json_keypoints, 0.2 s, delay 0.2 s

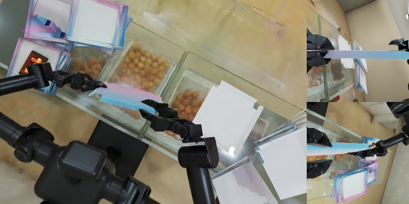R 364 -107 427, 0 78 -63, 96 16 21, 30. L 355 129 241, 24 -96 -12, -94 -20 -29, 3. Camera 363 -149 1325, 4 2 -100, 47 -88 0
{"right": {"points": [363.3, -199.9, 502.9, 339.9, -110.9, 422.1, 387.9, -102.8, 432.4]}, "left": {"points": [326.5, 244.2, 255.4, 344.3, 126.3, 237.6, 365.9, 130.8, 244.3]}}

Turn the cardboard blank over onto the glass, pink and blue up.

{"right": {"points": [364.6, -221.2, 518.8, 330.1, -133.7, 435.4, 402.7, -122.4, 451.0]}, "left": {"points": [293.0, 234.7, 243.7, 331.4, 122.7, 221.8, 348.5, 128.6, 230.4]}}
